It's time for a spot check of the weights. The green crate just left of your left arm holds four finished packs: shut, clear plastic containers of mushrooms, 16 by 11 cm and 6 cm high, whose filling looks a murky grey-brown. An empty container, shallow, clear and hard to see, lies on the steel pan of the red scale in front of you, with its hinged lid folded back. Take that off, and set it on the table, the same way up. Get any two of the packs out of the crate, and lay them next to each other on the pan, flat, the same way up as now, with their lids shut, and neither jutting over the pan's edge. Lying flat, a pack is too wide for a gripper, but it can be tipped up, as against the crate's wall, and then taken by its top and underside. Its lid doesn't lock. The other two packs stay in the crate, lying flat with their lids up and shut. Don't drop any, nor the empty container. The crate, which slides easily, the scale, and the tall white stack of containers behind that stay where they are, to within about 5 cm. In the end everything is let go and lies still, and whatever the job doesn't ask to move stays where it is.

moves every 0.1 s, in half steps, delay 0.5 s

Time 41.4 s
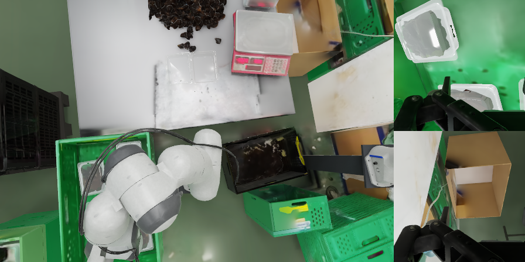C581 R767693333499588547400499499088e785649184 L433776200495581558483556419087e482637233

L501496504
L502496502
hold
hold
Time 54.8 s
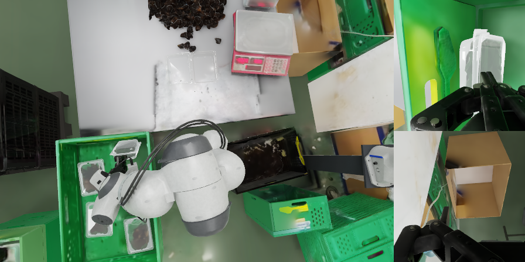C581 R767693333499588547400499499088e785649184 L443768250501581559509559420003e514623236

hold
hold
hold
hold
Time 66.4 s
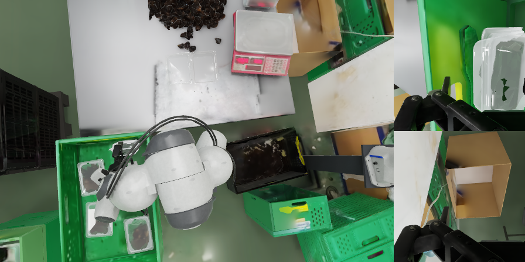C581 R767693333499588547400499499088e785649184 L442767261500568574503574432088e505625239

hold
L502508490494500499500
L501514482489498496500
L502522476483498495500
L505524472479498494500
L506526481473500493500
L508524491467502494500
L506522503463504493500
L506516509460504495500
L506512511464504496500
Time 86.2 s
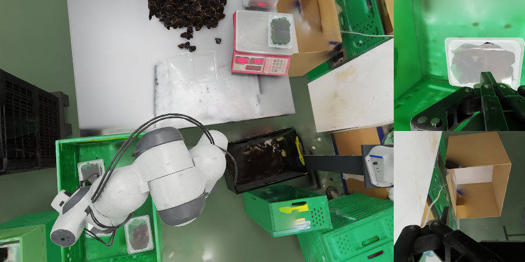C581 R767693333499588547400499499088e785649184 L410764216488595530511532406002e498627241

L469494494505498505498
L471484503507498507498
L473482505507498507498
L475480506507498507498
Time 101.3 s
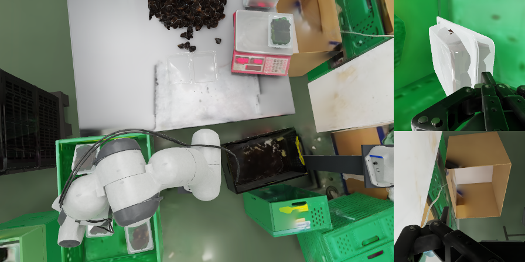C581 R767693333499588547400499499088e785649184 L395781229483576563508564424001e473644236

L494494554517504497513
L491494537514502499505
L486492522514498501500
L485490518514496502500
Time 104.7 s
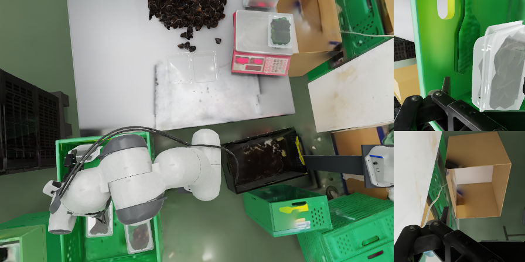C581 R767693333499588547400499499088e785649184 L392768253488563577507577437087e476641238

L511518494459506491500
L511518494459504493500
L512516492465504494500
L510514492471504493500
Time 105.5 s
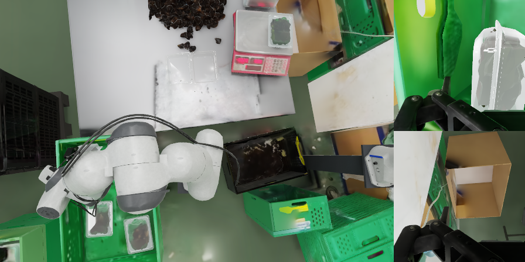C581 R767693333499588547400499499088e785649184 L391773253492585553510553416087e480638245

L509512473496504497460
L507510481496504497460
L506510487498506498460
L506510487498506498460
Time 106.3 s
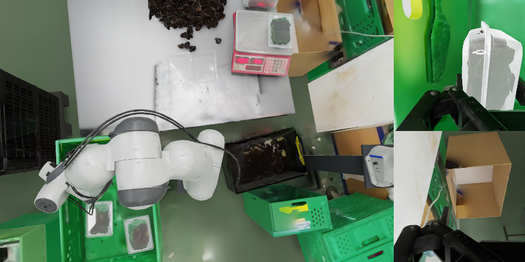C581 R767693333499588547400499499088e785649184 L392775250493589544511545411061e481637248

L506510487498504498490
L506510491
L503510494
L501508496
L500508498
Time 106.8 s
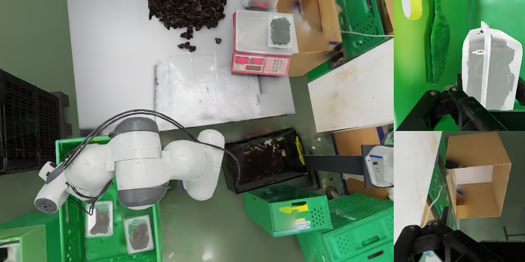C581 R767693333499588547400499499088e785649184 L392775250494590544511545411061e481637248

L500508498
L500508498
L500508498
L500508498
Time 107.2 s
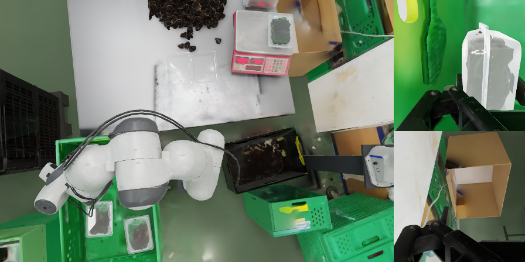C581 R767693333499588547400499499088e785649184 L393775249495590544510544411060e480637247

L501508496
L501508496
L501508496
L501508496
L501508496
L501508496
L505496493
L510484490
L522456482
L529428477
L536376482
L536328500504494501490
L535286519508492503490
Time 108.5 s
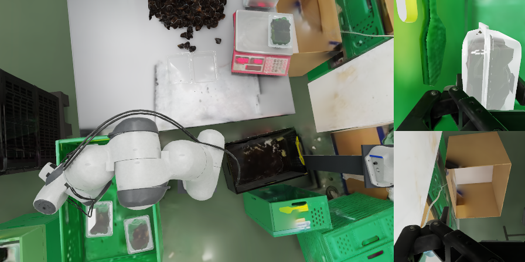C581 R767693333499588547400499499088e785649184 L393775249495590544509544411060e480637247

L535268529509490504490
L542270538509488504490
L547280541509488504490
L554308561508488503490
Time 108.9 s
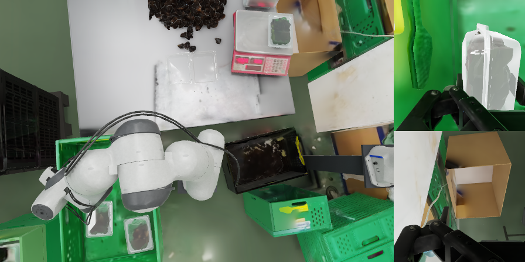C581 R767693333499588547400499499088e785649184 L397771242499592540507540409060e484635246

L557330577508488503490
L564364609506490503490
L568388632504490503490
L574420664501490504490
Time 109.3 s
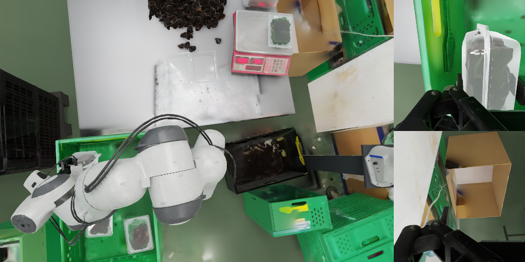C581 R767693333499588547400499499088e785649184 L400744240499592540506540409060e502626241

L579442681499488504490
L581460693497488506490
L581470695497486508490
L579474693496486509490
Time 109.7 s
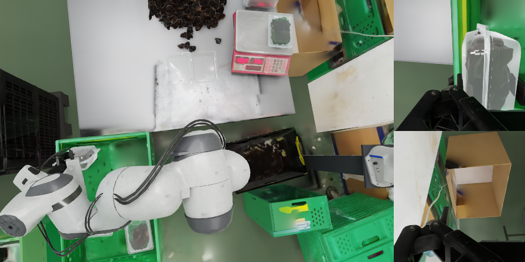C581 R767693333499588547400499499088e785649184 L407724248498592540507540408060e519622237

L579474691496486509490
L580474687498484510490
L581472683499484508490e538504495
L584472678501484508490e531504495
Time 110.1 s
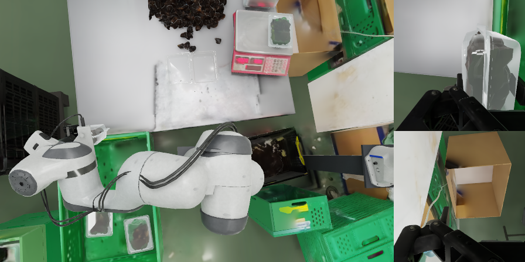C581 R767693333499588547400499499088e785649184 L417719272500593536508536407060e530621237

L589472672501484508490
L596472668503484509490
L601474662504484509490
L608474656507484507490
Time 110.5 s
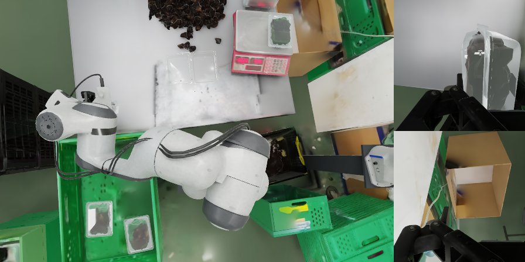C581 R767693333499588547400499499088e785649184 L430721304498595531508531405060e536621239

L613476650509482508490
L621476644511482508490
L627474639511482508490
L639472633513482506490
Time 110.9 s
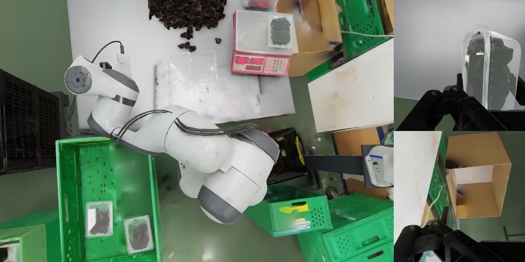C581 R767693333499588547400499499088e785649184 L443721325497596528510528405060e537621241

L644472627515482507490
L653468621519482507490
L660468616519482507490
L667468611521482506490
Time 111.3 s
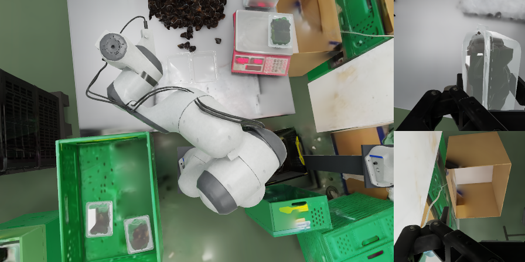C581 R767693333499588547400499499088e785649184 L461722346494596528512528405060e539621244

L671466610521482506490
L672466606524484504490
L672468606526484503490e520506516
L667472601528488501490e515504521
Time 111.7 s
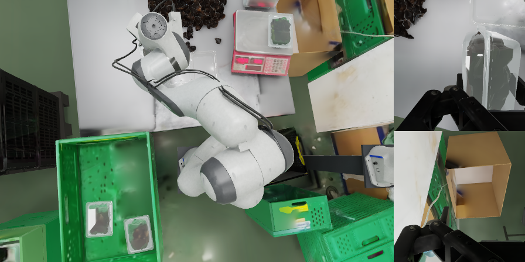C581 R767693333499588547400499499088e785649184 L483722362490595529514531406060e542622245

L665478597529490499490
L665484591531494497490
L663486586533496496490
L663490578538502495490
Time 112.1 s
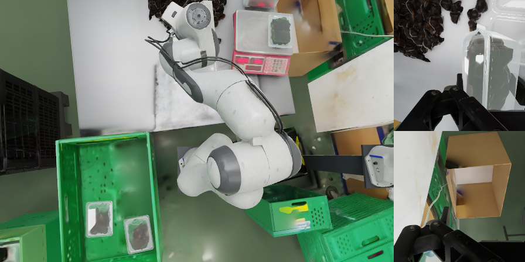C581 R767693333499588547400499499088e785649184 L509722376486593534516536408060e547623247

L662494572540504495490
L661500564540508495490
L658506557541512495490
L653512552543514496490
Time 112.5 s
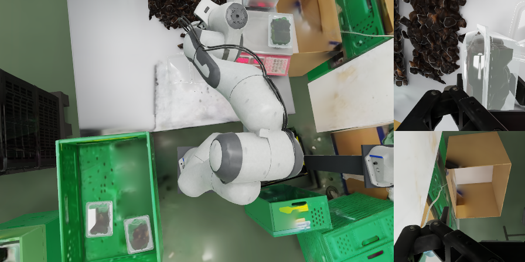C581 R767693333499588547400499499088e785649184 L533723387484589543515545412060e548624251

L648518547545514498490
L644528544545514500490
L644534544545514500490
L626538547540510501490
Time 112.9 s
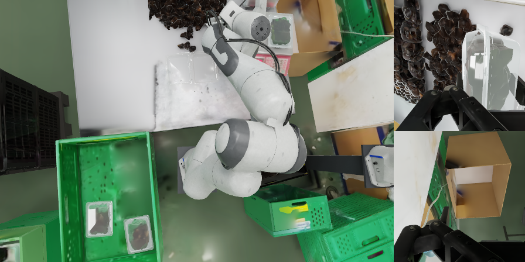C581 R767693333499588547400499499088e785649184 L558726395489581557509558419060e553626256

L607538550537506498490
L568536551527502497490
L538534548521498496490
L517528544516494493490
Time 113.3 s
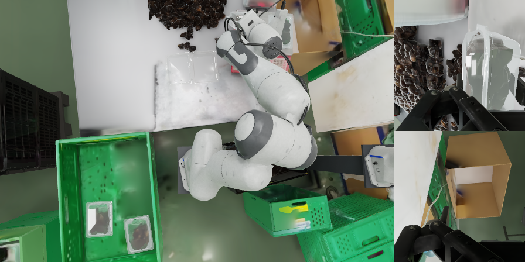C581 R767693333499588547400499499088e785649184 L581728399500570572500572430060e565631260

L509520540512494492490
L511512530510494490490
L512510523508494489490
L513508517506494489490
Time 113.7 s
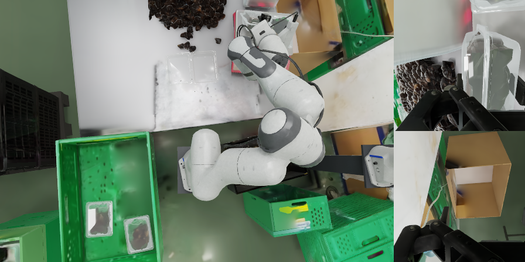C581 R767693333499588547400499499088e785649184 L596735402504561579493579439060e581642262

L514508513506494491490
L514508511506494491490
L512508510506494491490
L512506510505496493490
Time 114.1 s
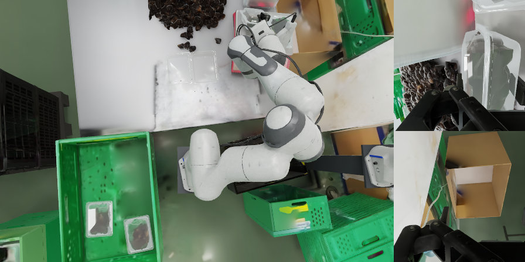C581 R767693333499588547400499499088e785649184 L596738406503558581492581442060e585647265

L508504510505498495490
L503502507
hold
hold
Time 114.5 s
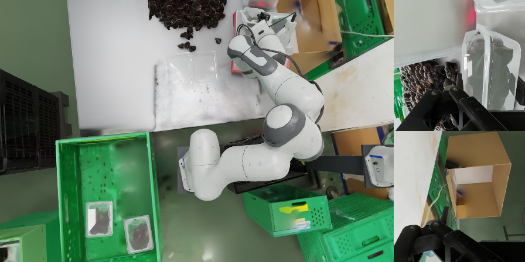C581 R767693333499588547400499499088e785649184 L596738406503558581494581442060e586648266

hold
L498498498
L498498498
L498498498
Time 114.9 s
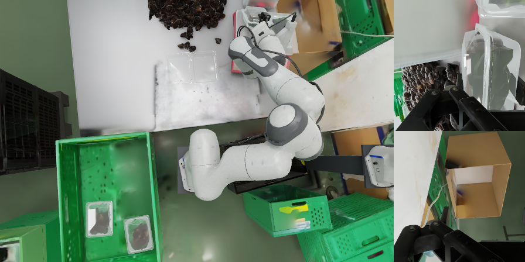C581 R767693333499588547400499499088e785649184 L598739408504556583497583444059e588650266

L498498498
L498498498
L498498498
L499498496
L501498496
L501498496
L501498496498500500514
L501498496498500500511
L501498496498500500511
L499500496498500500506
L499502496
L497506495
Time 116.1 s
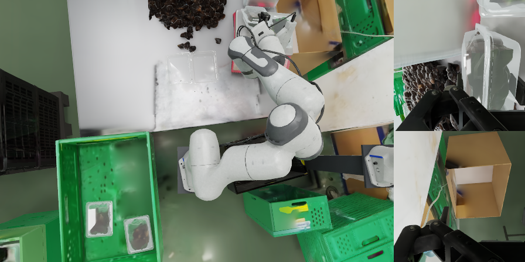C581 R767693333499588547400499499088e785649184 L597739408504556583497583445059e588651267

L496506497
L498506498
L498504498
hold
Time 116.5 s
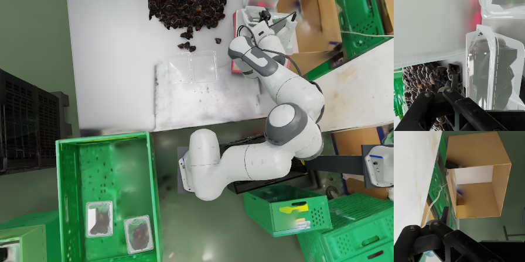C581 R767693333499588547400499499088e785649184 L598738408504555583498583445070e587650267

hold
L500510498500500502507
L501518494500500502507
L501528492500500502513
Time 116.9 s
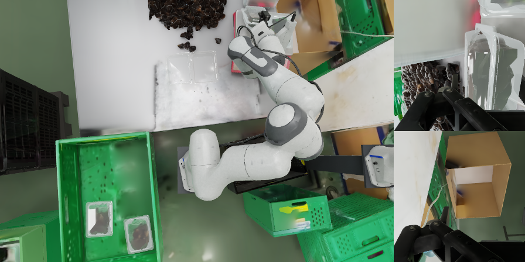C581 R767693333499588547400499499088e785649184 L597738408504556583498583444070e587650267

L499534492502500500506
L499536494504500501506
L498538498
L498536502506500499500
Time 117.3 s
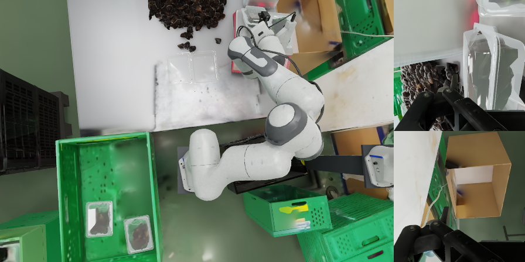C581 R767693333499588547400499499088e785649184 L597739407504556582498583444074e587650266

L497536504509498497500
L496530499509498496500
L497526493509498496500
L497516483509498496500
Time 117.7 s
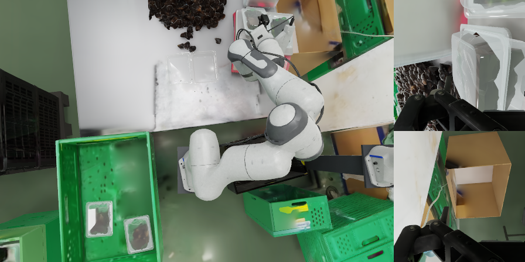C581 R767693333499588547400499499088e785649184 L597744405503559581496581441084e588651266

L496508475507498493500
L498498465507496493500
L500490457507496493500
L498462445501496494500
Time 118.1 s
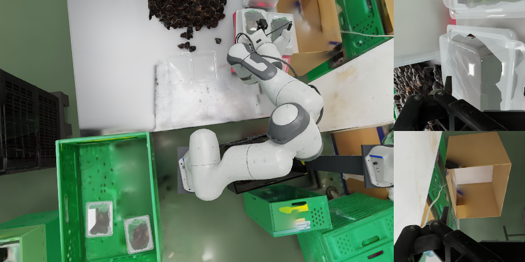C581 R767693333499588547400499499088e785649184 L597749403503559581494581441084e590654267

L494440432495496495500
L490412429489496496500
L489400427482496497500
L490388433478498496500
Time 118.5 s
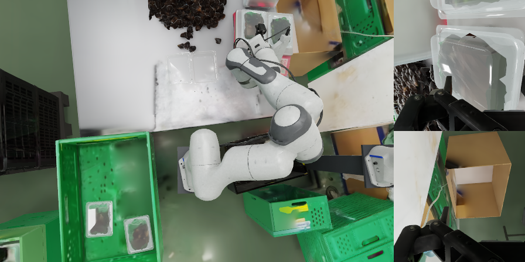C581 R767693333499588547400499499088e785649184 L597752399503559581494581441084e592654264

L492386442476500496500
L494410456478502496500
L496436467482502497500
L498466479490502498500
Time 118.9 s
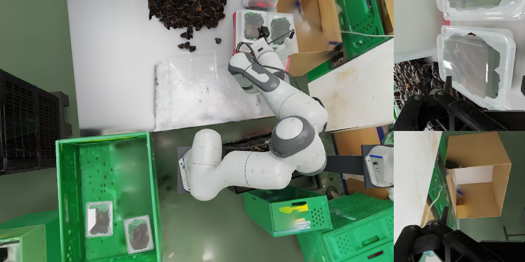C581 R767693333499588547400499499088e785649184 L597743391502560580495580440084e588648255

L498480489
L498486498
L498486502
L497482506
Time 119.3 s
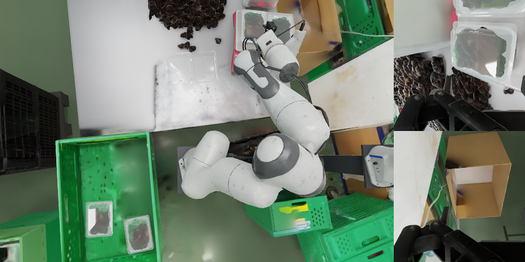C581 R767693333499588547400499499088e785649184 L596727384502568574496574433084e574634244

L499480506
L499482506
L499486506
L499490506
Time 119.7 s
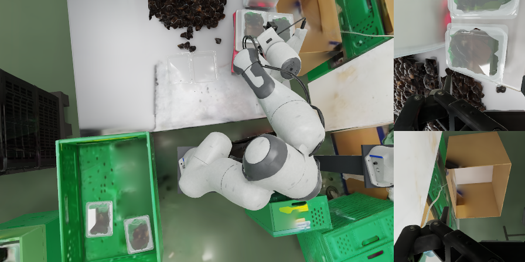C581 R767693333499588547400499499088e785649184 L596726382504571570497570429084e567630243

L499492504
L499494504
L502496502
L502496502
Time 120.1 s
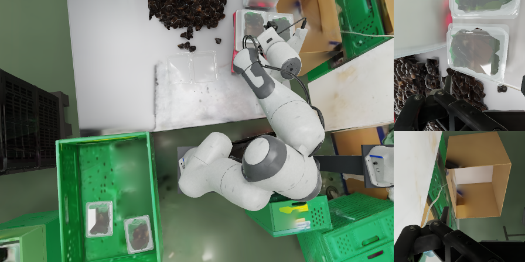C581 R767693333499588547400499499088e785649184 L596725382504571571496571429084e567630242

hold
hold
hold
hold
